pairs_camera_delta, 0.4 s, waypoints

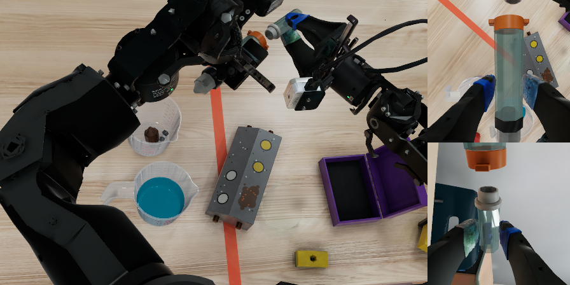R 106 -172 774, -70 -67 24, 17 -49 -86, 19. L 25 -111 722, 19 9 98, 72 67 -20, 27. Camera 865, 18 -38 -91

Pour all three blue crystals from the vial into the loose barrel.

R: position x=-5 y=-4 z=-3 rotation rx=+1.7 ry=+0.0 rz=-0.8 grip=-19 | L: position x=+0 y=+0 z=+0 grip=-27
